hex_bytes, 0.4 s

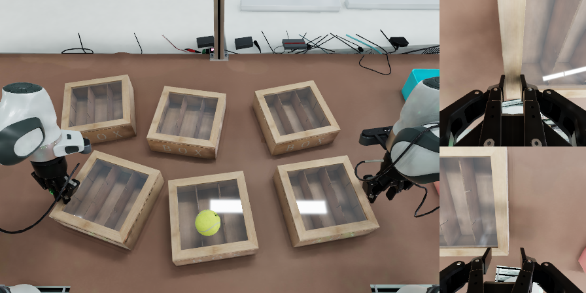R 437 731 276, 6 97 -25, 99 -2 14, 50. L -447 777 290, -11 93 -34, 94 -1 -33, 24. Camera 881, 0 86 51, 100 0 0

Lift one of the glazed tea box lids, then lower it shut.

8067DD92A7F97D17CB70C8177FB87C8088B080DFEF
